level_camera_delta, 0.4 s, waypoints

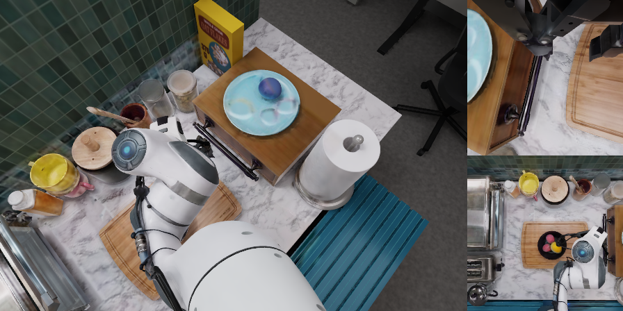R -84 757 259, 22 94 26, -49 34 -80, 54. Camera 943, 0 93 35, 100 0 0

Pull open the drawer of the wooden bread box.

R542576574511522499501
